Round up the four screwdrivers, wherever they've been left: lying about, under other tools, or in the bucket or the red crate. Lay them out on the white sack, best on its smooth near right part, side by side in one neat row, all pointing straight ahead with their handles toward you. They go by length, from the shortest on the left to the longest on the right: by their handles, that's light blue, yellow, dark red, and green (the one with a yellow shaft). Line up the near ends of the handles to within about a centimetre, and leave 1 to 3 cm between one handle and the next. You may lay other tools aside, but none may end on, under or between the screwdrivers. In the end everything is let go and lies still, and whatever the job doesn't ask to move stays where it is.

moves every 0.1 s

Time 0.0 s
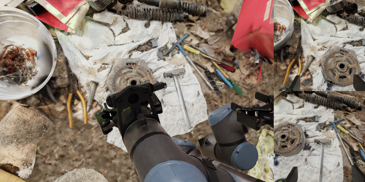C578 R602624259483588544594501535087 L513626258486588545594498533087

R503501504499502501460 L505503502499500500468
R505502509498504502460 L509507503499500500468
R506502510498504502460 L510508504498500500468
R507503513497506502490 L513510504
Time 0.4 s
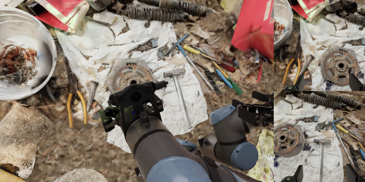C578 R603624260483589543595503532064 L515628259486588545594498533070

R508503514497506503467 L515511505498500499479
R509503516496507503483 L517513506498500499493
R509504517496507503493 L518514506497501499500
R509503516496507503493 L517513506
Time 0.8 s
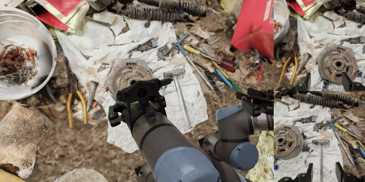C578 R605625264483590541596506527040 L519631260487589543594498533055

R509504517496507503500 L517513506
R509504517496508503500 L517514506497500500500
R510504517496508503500 L518514506
R510504518496508503500 L519514506497500499500
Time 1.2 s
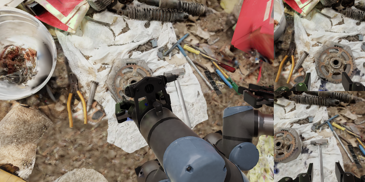C578 R608626268483591539597509521040 L523634262487590541595498532055

R510504518496508503500 L519514506497500499500
R510504518496508503500 L519515507497501499500
R510504517497507503500 L517514506
R510504517496507503500 L517514506497501499500
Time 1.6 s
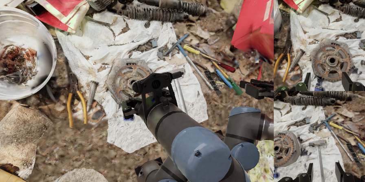C578 R610627272484591537598512514040 L528637263488591539595499532055

R510504517496508503500 L517514506
R510504518496508503500 L518514506497500499500
R510504518496508503500 L519515507
R510504518496508503500 L519515507497500499500
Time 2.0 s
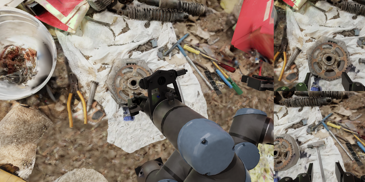C578 R613628276484592535599515507040 L532640264489592537595499532055

R510504518496508503500 L519515507497500500500
R509504517496508502500 L517514506
R509504517496508502500 L517514506497500500500
R509504517496508502500 L518514506
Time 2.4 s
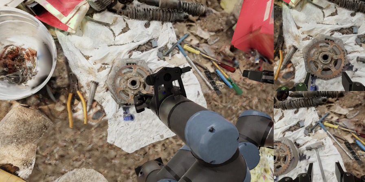C578 R615629280484593533599517500040 L536644266489593535595499532055

R509503517496508503500 L518514506497501499500
R509503518496508503500 L519514506497501499500
R510503518496508503500 L519515507497501499500
R510504518496508503500 L519515507497500499500
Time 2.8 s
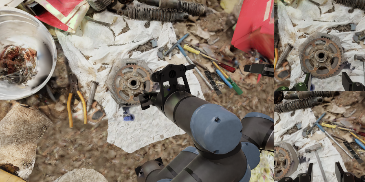C578 R617630284484594531598519492040 L541647267490594533595499531055

R509503517497508503500 L517514506
R508504517497508502500 L517514506497500499500
R508504517497508502500 L517514506
R508505517497508502500 L518514506497501499500
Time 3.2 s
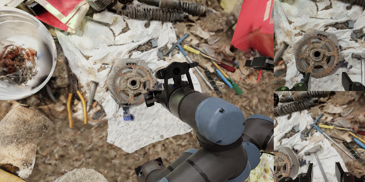C578 R620631288484594529597521485040 L545650269491595531595499531055

R508505517496508502500 L518514507497501499500
R508505517496508503500 L519515507497501499500
R507505517496508503500 L519515507497500499500
R507505516496508502500 L518514506
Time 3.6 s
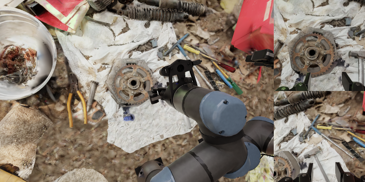C578 R622633292484595527595522478040 L550654270492595529595499530055

R506505516496508502500 L518514506497500500500
R506506516496508502500 L518514506
R506506516496508502500 L518514506497501500500
R506506516497508502500 L518514506497501499500
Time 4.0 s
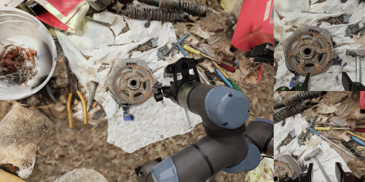C578 R623634295485596525593522471040 L554657272492596527595500530055

R506506517497509502500 L518515507497501499500
R506507517497509502500 L519515507497500499500
R506506516497508502500 L517514506
R505507515496508502500 L518514506497500499500
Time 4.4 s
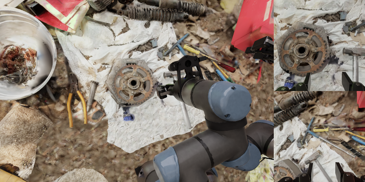C578 R625636299485596523590523464040 L559660273493597524595500530055

R505507515496508502500 L518514506
R505508516496508502500 L518514506497500499500
R505508516496509502500 L518515506
R505508516496509502500 L518515507497501499500
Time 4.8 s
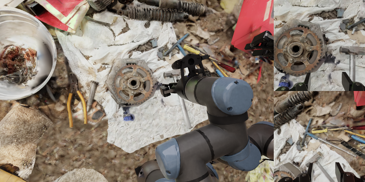C578 R626638303485597521587523457040 L563664275493597522596500530055

R505508516496509502500 L518515507497501500500
R504507515497508502500 L517514506
R504508515497508501500 L517514506497500500500
R503509515497508501500 L517515506
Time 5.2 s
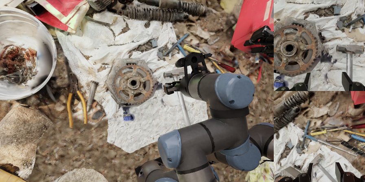C578 R627640306485597519584523450040 L567667276494598520596500529055

R503509516496508501500 L517516506497500499500
R503510516496509501500 L517517506497500499500
R503510516496509502500 L517517506497501499500
R503510516496509502500 L517517506497501499500
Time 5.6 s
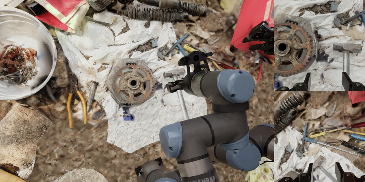C578 R628643310485598517580522444040 L571671277494598518596500529055

R503509514497508502500 L514515505
R502509514497508501500 L514515505497500499500
R502510514497508501500 L514516505
R502511515496509501500 L514517506497500499500
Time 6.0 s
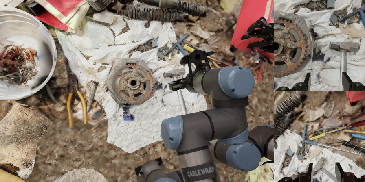C578 R629645313485598515576521438040 L575675279495599516596500528055

R502512515496509501500 L514518506
R502512516496509501500 L515519506497501499500
R501512516496510501500 L515519506497501499500
R501510513497508501500 L512516505
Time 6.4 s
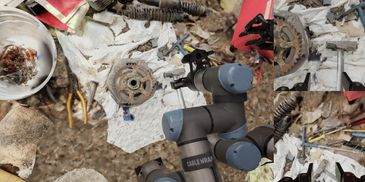C578 R629648317486598513571519432040 L579679280496599513596500528055

R500511513497508501500 L512516505
R500511513497508501500 L511516505498500500500
R500513514496509501500 L512518505497500499500
R500514515496509501500 L512519505497500499500
